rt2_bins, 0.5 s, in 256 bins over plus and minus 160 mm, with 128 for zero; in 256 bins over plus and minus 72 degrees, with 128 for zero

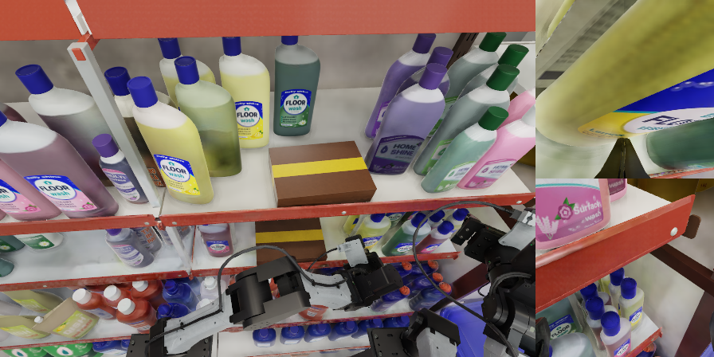R 168 -413 325, 80 -50 -33, -53 -85 0, 97. L 240 -248 43, 79 -42 -45, -2 -75 66, 0. Camera -86 77 821, 62 -3 -78, -3 -100 2

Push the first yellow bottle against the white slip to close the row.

0 128 128 128 128 128 128 1 128 128 128 128 127 128 255
